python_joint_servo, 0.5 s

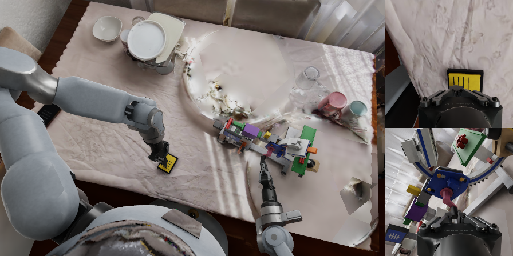R joints -77 34 -17 107 102 23 -7, 416 -150 77, 86 43 -27, -2 -51 -86, 13. L joints -16 -26 98 -114 143 -29 -39, 228 177 26, -26 -30 -92, 97 -6 -25, 0. Camera 100 -12 1011, 31 16 -94, 46 -89 0
right.servo_j([-1.339, 0.601, -0.305, 1.876, 1.778, 0.402, -0.120])
right.gripper.move(0.013)
left.servo_j([-0.279, -0.453, 1.714, -1.991, 2.504, -0.509, -0.682])
left.gripper.move(0.000)

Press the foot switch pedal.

right.servo_j([-1.332, 0.604, -0.312, 1.911, 1.762, 0.403, -0.088])
right.gripper.move(0.000)
